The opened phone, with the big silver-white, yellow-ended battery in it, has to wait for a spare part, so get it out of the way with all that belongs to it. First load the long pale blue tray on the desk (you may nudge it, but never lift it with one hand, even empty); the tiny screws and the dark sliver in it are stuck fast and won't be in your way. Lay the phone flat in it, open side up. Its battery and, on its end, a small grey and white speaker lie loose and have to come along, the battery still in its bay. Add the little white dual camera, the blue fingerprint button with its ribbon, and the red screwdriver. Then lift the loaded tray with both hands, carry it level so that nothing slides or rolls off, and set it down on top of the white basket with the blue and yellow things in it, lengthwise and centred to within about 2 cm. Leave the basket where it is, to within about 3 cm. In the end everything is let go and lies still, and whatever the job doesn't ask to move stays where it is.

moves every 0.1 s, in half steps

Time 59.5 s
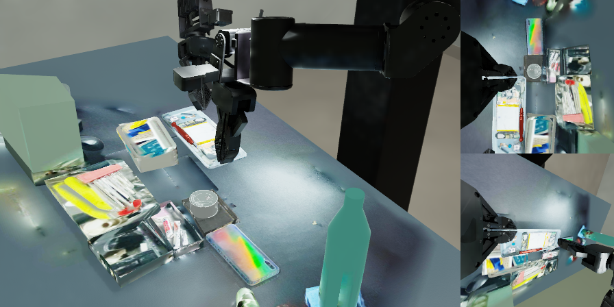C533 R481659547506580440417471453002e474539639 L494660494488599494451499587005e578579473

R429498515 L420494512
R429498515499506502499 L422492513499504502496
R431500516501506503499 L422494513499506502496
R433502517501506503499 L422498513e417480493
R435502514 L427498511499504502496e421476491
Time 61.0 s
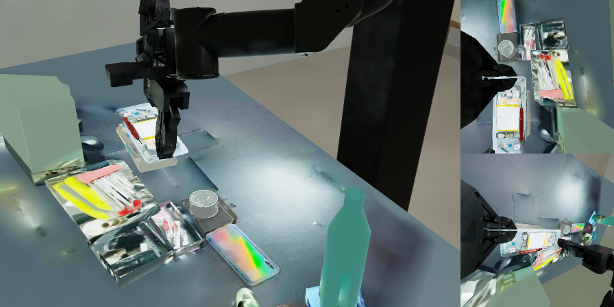C533 R454661555501580440414470459002e473539637 L464662501488599495457499590005e544571475

R484502499 L482500498e476482485
R492500497 L487496494
R495500497 L493496493
L496498495
L496498495
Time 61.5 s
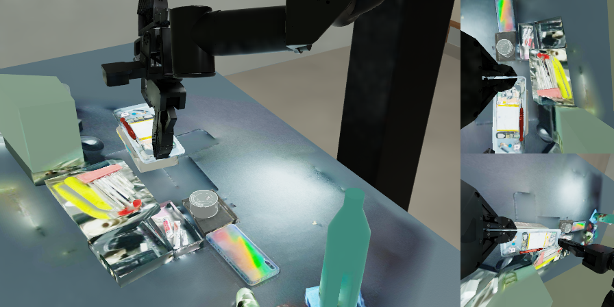C533 R452661555501580440413470460002e473540637 L462662500487599494457499590005e541569474

L497498498
L497498498
L498498496
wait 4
R500506500 L500506500
R499512502 L500512500
R501512503 L500512500
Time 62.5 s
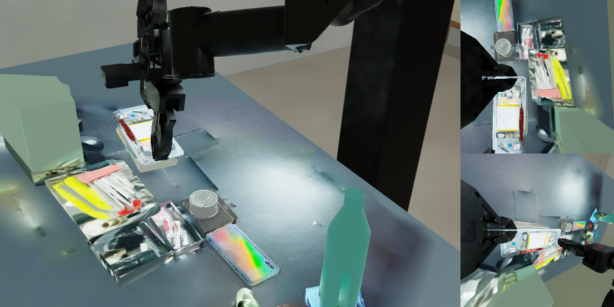C533 R452663554501580439413470460002e473541636 L462663500487599495457499590005e540569474

R503508502 L502510501
R502506501 L501506498
R502506501 L501506498e494492487
R502506501 L500506500e492490486
R503506499 L499504497
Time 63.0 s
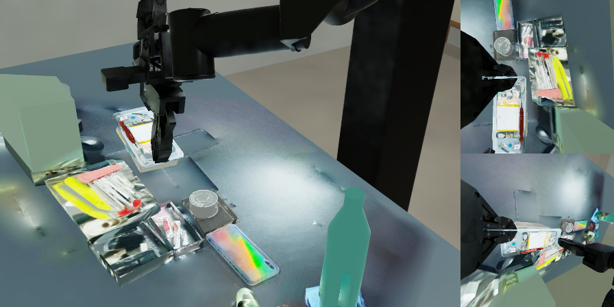C533 R452664554500580439413470460002e473541635 L461665500487599495457499590005e539568473

R503506499 L501504498
R504506500 L503506499
R500500500 L500500500
R500500500 L500500500
hold
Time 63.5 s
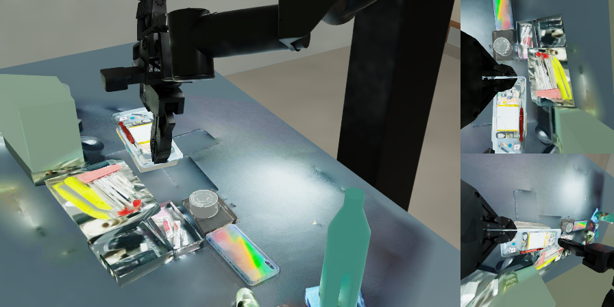C533 R451664554500579439413470460002e473542635 L461665500487599494457499590005e539567472

hold
hold
R502502501500500500515 L502502501500500500514
R502502501500500500515 L500500500500500500512
R502500501500500500511 L500500500500500500509
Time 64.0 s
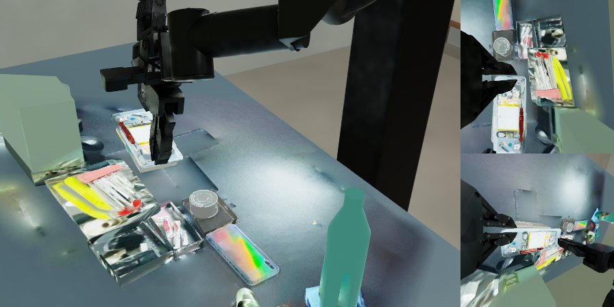C533 R451664554500580439413470460013e473542635 L461665500487599494457499590014e539567472

hold
hold
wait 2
R500490500 L502492501
R499478502 L502482501
R500464514 L503468507
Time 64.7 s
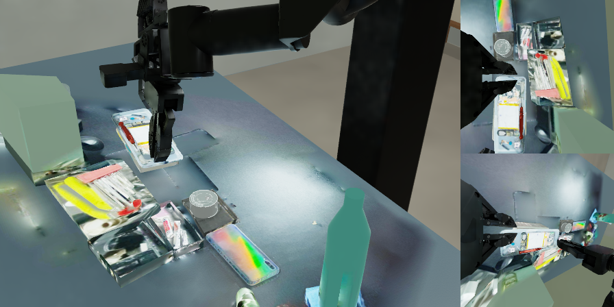C533 R452663554501579439413470460015e473541636 L461663500487599494457500590015e539567472

R500454523 L506462509
R501446540 L509450515
R502440550 L513438520
R498462534 L508462517e507498481
R496488510 L503492507e500494486
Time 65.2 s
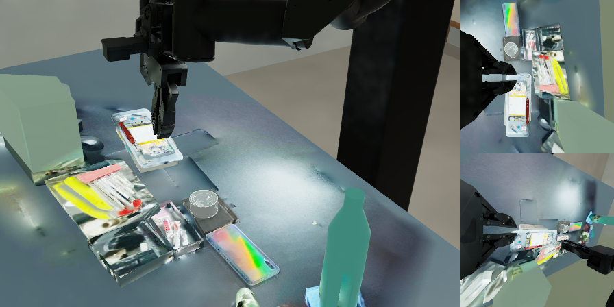C533 R453651564500580440413470460015e475529645 L463651504487599495457499590015e542568469

R500496496 L501502494
R499498497
hold
hold
hold
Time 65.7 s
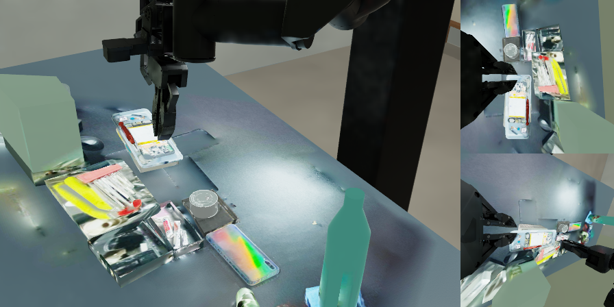C533 R453651563500580439413470460015e475529645 L463651503487599494457500590015e542568468

hold
hold
hold
hold
hold
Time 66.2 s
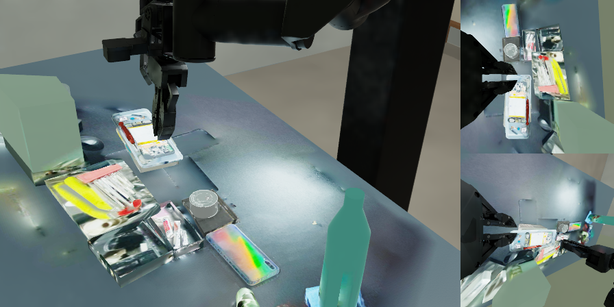C533 R453651563500579439413470460015e475529645 L463651503487599494457500590015e542568468

hold
hold
hold
hold
hold
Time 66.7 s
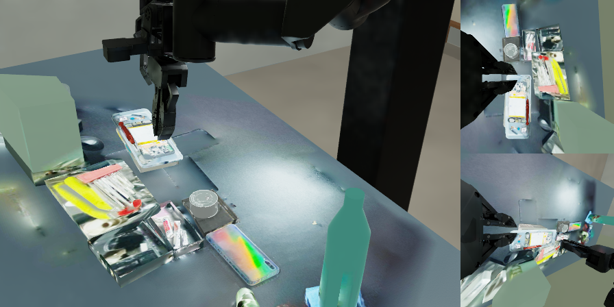C533 R453651563500579439413470460015e475529645 L463651503487599494457500590015e542568468

done
